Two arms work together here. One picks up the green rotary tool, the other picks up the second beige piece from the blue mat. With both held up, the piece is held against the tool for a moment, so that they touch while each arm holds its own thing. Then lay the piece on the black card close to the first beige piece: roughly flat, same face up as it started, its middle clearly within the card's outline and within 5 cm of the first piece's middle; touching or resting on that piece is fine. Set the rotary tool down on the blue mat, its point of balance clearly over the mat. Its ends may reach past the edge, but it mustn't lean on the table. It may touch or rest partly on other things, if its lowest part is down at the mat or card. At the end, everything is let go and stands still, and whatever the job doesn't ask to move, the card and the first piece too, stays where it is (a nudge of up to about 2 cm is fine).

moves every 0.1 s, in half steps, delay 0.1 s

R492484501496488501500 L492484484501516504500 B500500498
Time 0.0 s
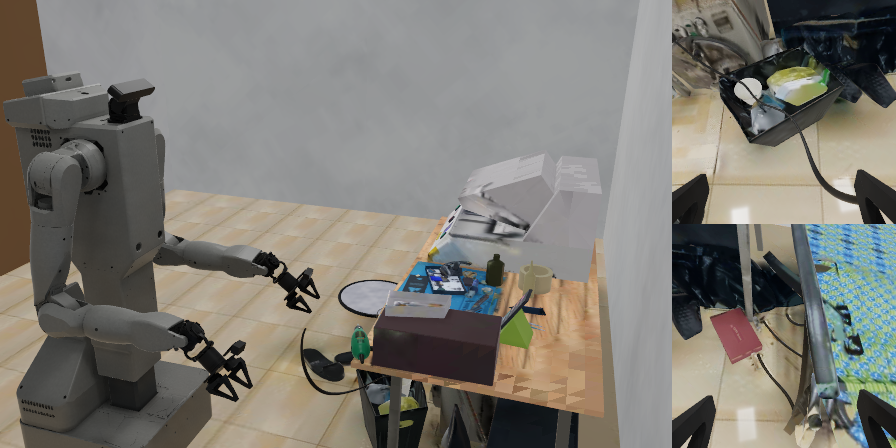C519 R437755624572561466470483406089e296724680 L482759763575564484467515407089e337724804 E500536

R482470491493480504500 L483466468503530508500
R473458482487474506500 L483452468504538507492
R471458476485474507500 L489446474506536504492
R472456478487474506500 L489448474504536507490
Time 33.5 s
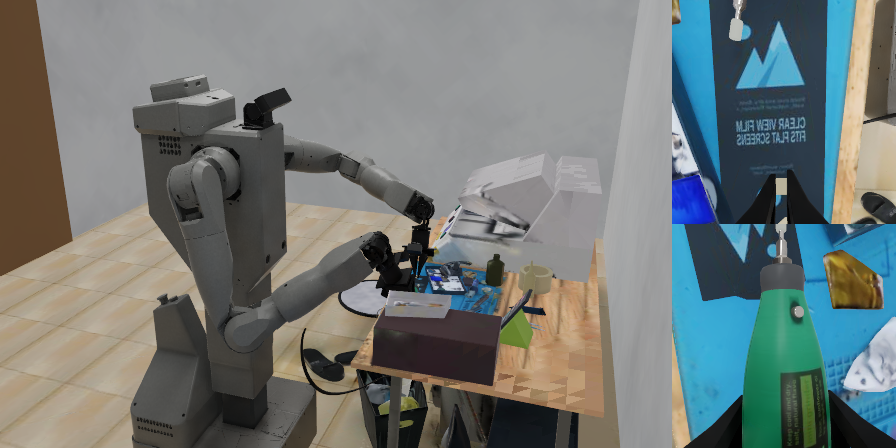C519 R553710676545587521584467457048e436718648 L565712720490594469405500530008e517655831 E500557

R500500500500500500514 L500498500502500499509
hold
hold
hold
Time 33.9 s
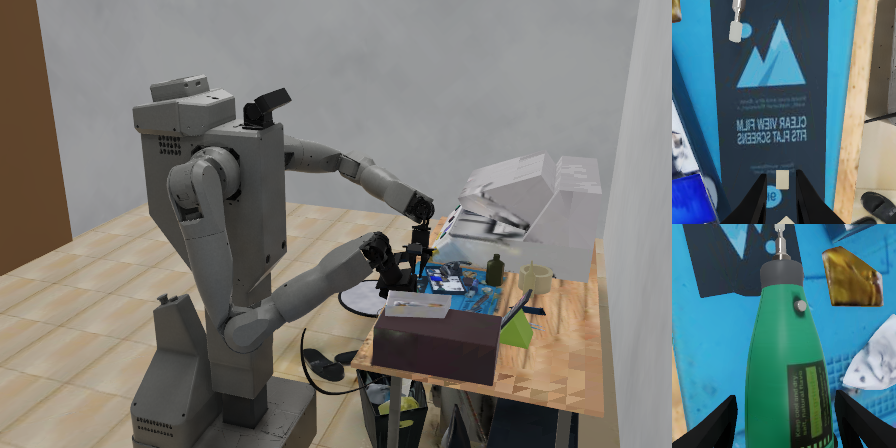C519 R553711675545587520584467456061e436718648 L565712720490595469405500530018e517654831 E500557

hold
R491484499 L502482499
R484470495 L502466499
R475446487 L499440504497500499500
R468432481501500496500 L498424511
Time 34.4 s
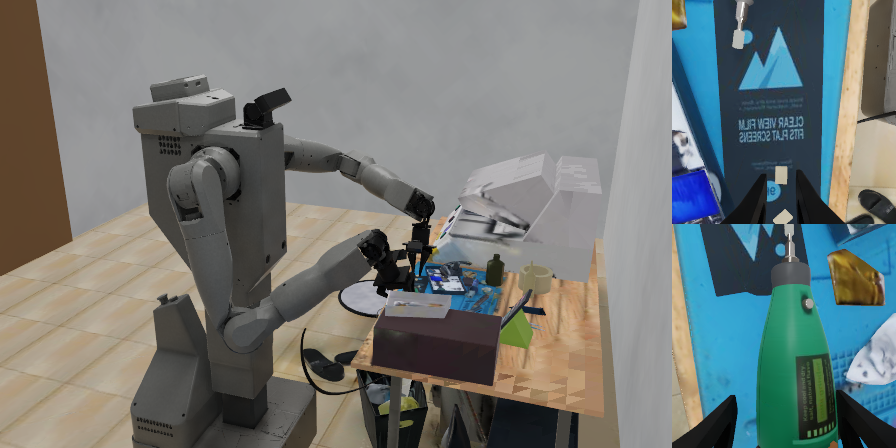C519 R550708675544587521584468457061e436717647 L564709719489595469405499531018e517653831 E500557

R463424483503500484500 L494420532488496502500
R460428488507502477500e463506479 L494426546482494504500
R457446498510500480500e458510487 L493446553483494506500
R461458496508498485500 L489468550487494504500
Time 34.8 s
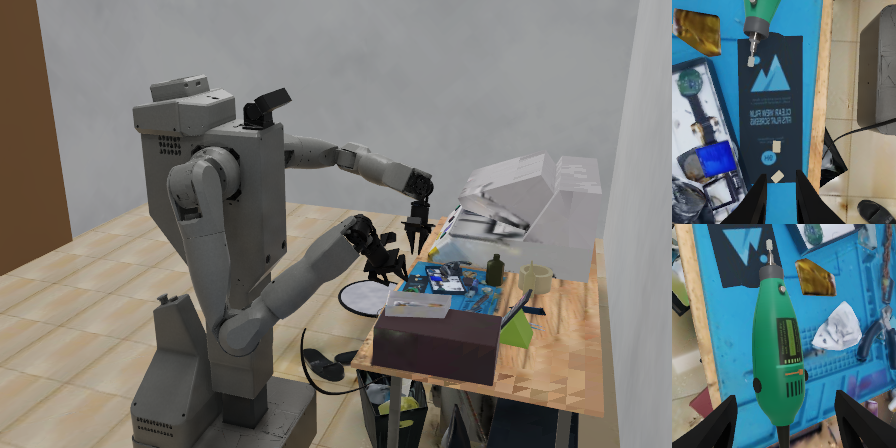C519 R544692671554581523579460454061e433717643 L564691723489591460404501529018e514648837 E500557

R477478499503498491500 L489488529493496504500
R492494501 L492502513
hold
hold
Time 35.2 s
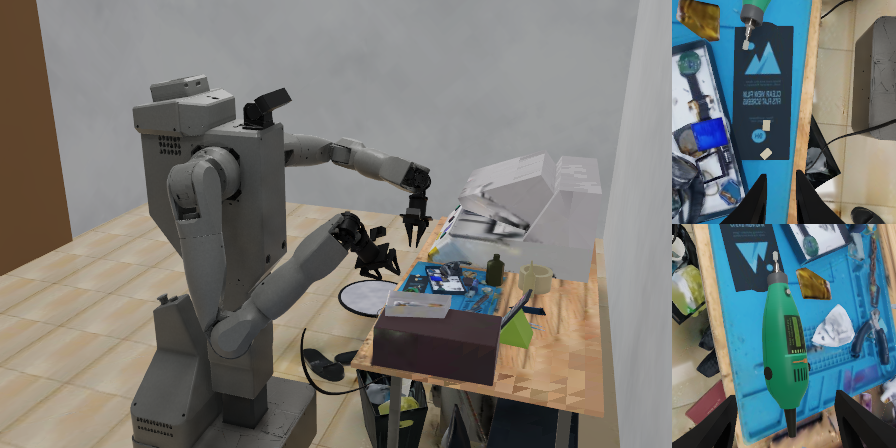C519 R540688672558577526578457454061e429718642 L562689729488589456404500526018e510645843 E500557

hold
hold
hold
hold
hold
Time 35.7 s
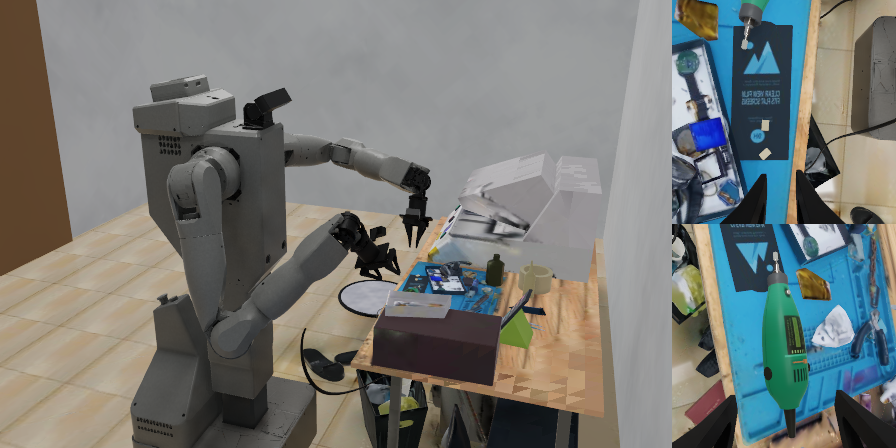C519 R540688672558577526578457454061e429718642 L562689729488589456404500526018e509645843 E500557

hold
hold
hold
hold
